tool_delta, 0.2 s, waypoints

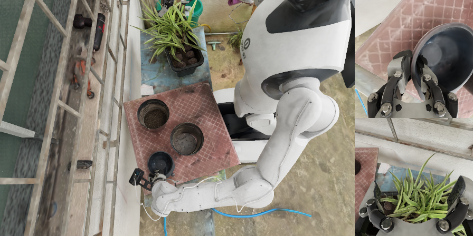R -106 692 766, -79 56 -24, -29 0 96, 120. L -109 983 31, -26 88 40, 44 -26 86, 7. Camera 1045, 0 95 31, 100 0 0

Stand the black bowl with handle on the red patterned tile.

L498499506500500500493
